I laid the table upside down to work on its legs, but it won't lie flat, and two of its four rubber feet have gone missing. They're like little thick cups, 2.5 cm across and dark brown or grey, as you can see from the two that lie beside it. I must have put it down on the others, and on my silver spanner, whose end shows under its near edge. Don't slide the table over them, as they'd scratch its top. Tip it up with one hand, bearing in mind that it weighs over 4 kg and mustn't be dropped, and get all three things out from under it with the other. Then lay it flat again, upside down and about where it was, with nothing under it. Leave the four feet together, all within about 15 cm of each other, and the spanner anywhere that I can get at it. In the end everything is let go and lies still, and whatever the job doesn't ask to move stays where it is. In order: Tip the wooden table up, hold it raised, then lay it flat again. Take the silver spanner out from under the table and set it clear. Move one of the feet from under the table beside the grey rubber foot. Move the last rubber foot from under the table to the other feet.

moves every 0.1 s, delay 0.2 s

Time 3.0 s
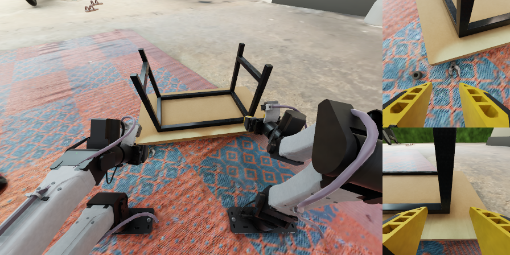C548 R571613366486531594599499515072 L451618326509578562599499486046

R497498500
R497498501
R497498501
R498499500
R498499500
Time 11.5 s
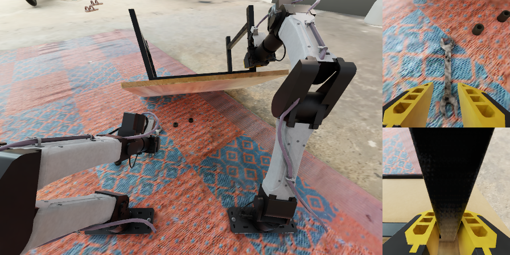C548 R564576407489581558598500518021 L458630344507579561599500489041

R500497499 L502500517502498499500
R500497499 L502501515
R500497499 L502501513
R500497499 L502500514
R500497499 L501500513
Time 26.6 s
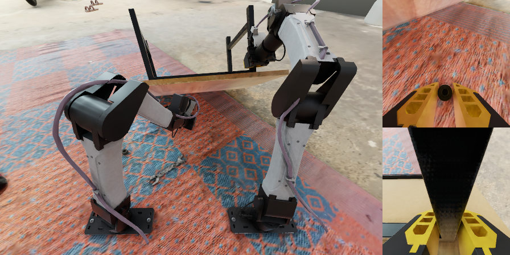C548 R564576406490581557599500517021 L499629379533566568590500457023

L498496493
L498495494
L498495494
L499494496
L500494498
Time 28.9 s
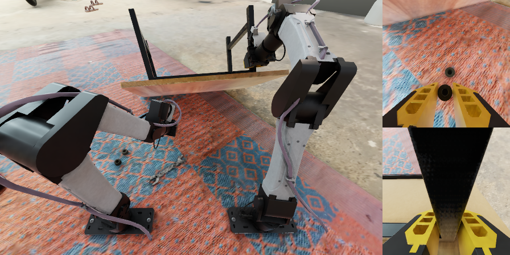C548 R564576406490581557599500517021 L474627365513568572598500482023

L453501485500480499490
L453501485499480500490
L454501485499480500490
L454500485500480500490
L454501484500480500490
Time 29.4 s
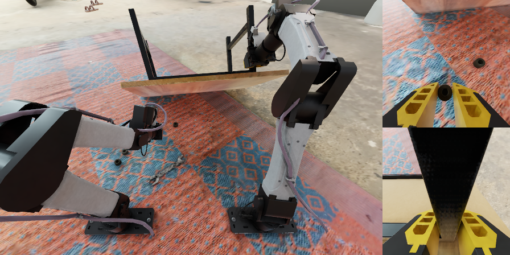C548 R564576406490581557599500517021 L457626358498569573600500504023

L454501483499480500490
L454501483499481500490
L455501483499481500490
L455501483499482500490
L455502482499482499490
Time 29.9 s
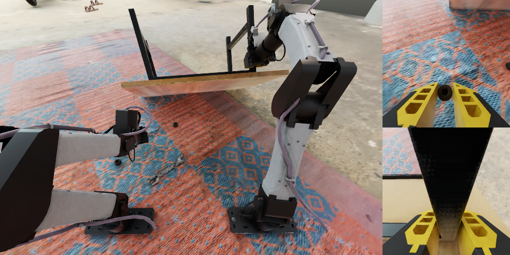C548 R564576406490581557599500517021 L439626350481569570597500526023

L456502482499482500490
L459504483499484500490
L464505485499486499490
L469506487499488499490
L476505490499491500490
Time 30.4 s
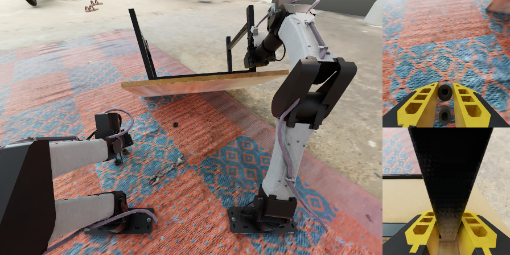C548 R564576406490581557599500517021 L421626343466570563588500548023

L483504494499494500490
L488507497499497500490
L491510500
L493515500498498500490
L495518498497498499490
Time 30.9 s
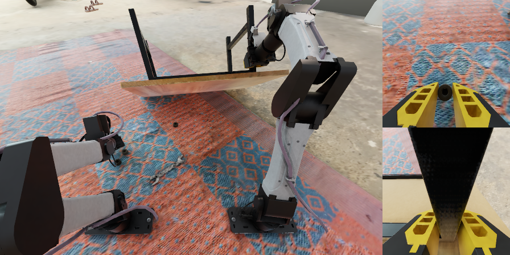C548 R564576406490581557599500517021 L414626341460568561583499555023

L494517497497498499490
L494515498497498499490
L494515498497498499490
L496513498497499499490
L497510498497499499490
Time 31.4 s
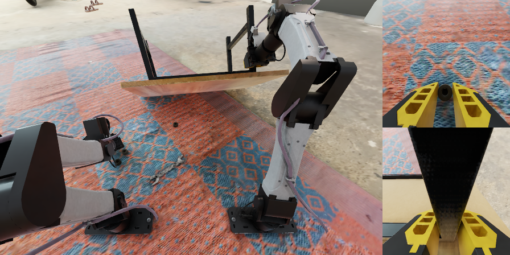C548 R564576406490581557599500517021 L412630341460569560583499556023

L498508498
L497507498
L497507498
L497507498
L498505499
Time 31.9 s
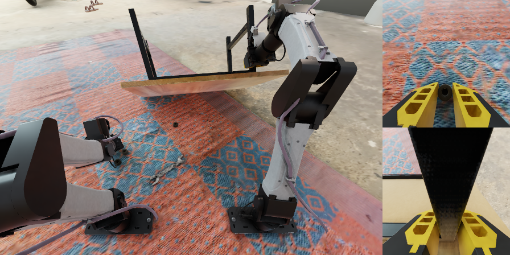C548 R564576406490581557599500517021 L412631341460570559582500557023

L499502500
hold
hold
hold
L500499501500500501521
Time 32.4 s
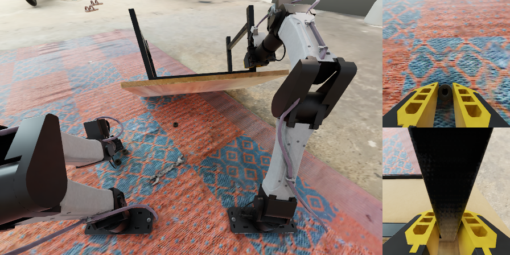C548 R564576406490581557599500517021 L412633340460571558582500557023

L500499501500500500521
L500500501500500500517
hold
hold
hold
L504486499
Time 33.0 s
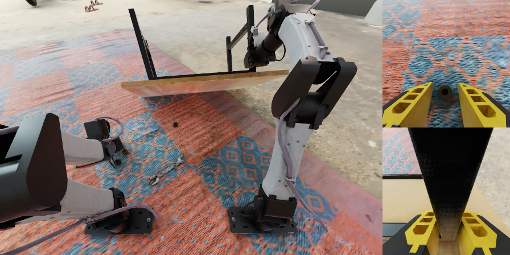C548 R564576406490581557599500517021 L412633340460571558582500557042

L507474497501501500500
L518470507505506501500
L529471521508512502500
L534482521505513501500
L536489519504514501500
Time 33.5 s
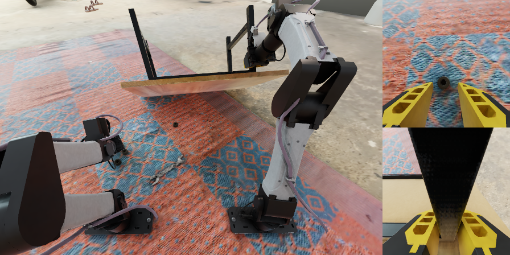C548 R564576406490581557599500517021 L418628340464572560586500551042

L537490521505514501500
L536491521505514501500
L537495519503514500500
L538496519502515500500
L537494520503515500500
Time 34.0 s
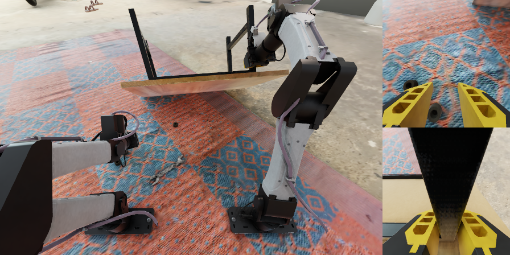C548 R564576406490581557599500517021 L434628346478570568595500531042

L539494522504516500505
L541495522503517500505
L541496520502517500500
L541495520503518500500
L543495521503518500500
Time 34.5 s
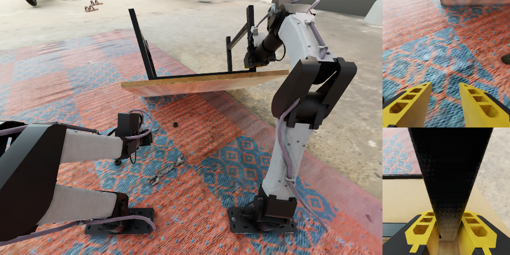C548 R564576406490581557599500517021 L449629353493569572599500510047

L542496519503518500500
L543496520503518500500
L541496518502517500500
L538496517502515500500
L532495515503513500500
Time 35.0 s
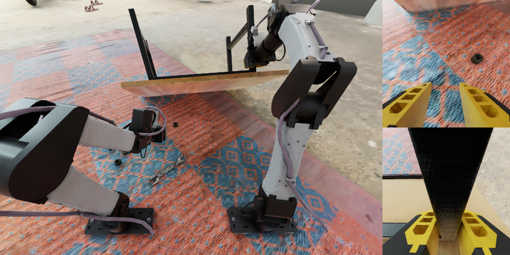C548 R564576406490581557599500517021 L464629360509568573599500488047

L522495511502509500500
L518497510502508500500
L517497511502507500500
L517498511502506499500
L516496510502505499500
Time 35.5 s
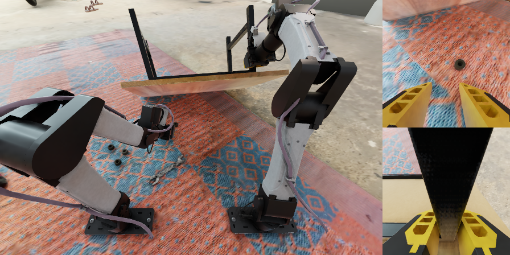C548 R564576406490581557599500517021 L472630364517567572597500477047

L514496509502505499500
L514496509502505500500
L514497509501505500500
L514496509501505499500
L511495508501504499500
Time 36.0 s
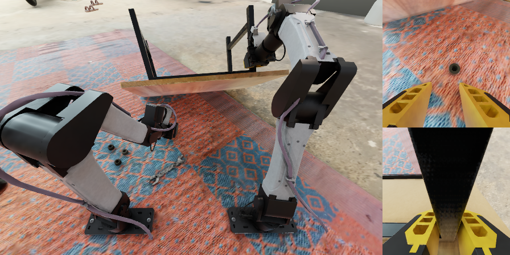C548 R564576406490581557599500517021 L475631366520567572596501472047

L509496505501503499500
L507497503
L507497503
L507497503
L507497503
L505497503
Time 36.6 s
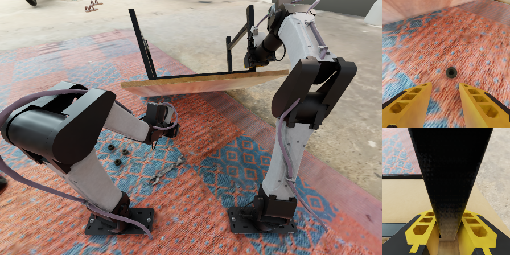C548 R564576406490581557599500517021 L477630368522566572596500470047

L503498502
hold
hold
hold
hold
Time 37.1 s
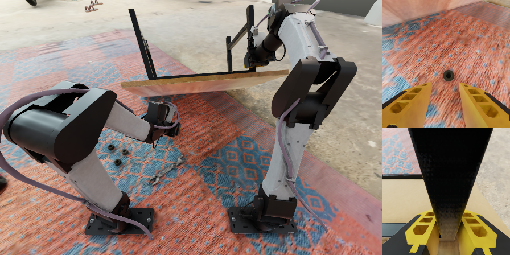C548 R564576406490581557599500517021 L478630368523566572595500469047

L503503506
L508507513
L510509517
L510509518
L505504513
L501501507
L499498503
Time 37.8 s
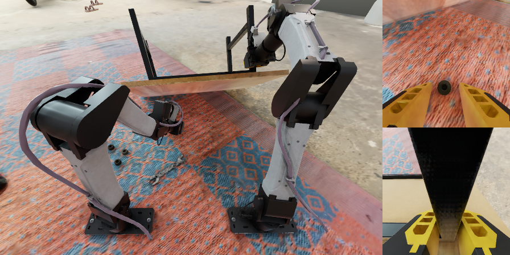C548 R564576406490581557599500517021 L483633374525566571595500467047

L499499502
L499499502501498500460
L498499501501498500460
L498499501500498500477
L498500500500498500478
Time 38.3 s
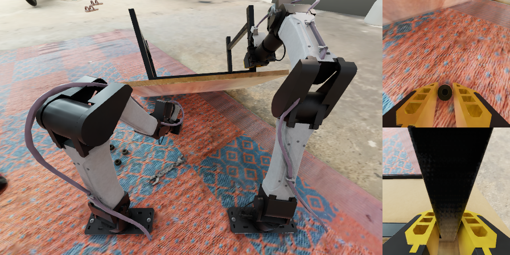C548 R564576406490581557599500517021 L483633375525566571594500467023

L498500500500499500478
L499500500500499500478
hold
hold
L498494496
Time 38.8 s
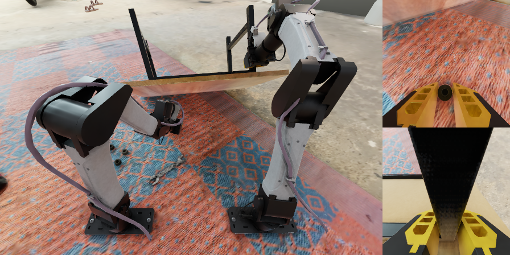C548 R564576406490581557599501517021 L483633375524566571595500468023

L498488493
L495482485
L493476480
L494481482
L496491487
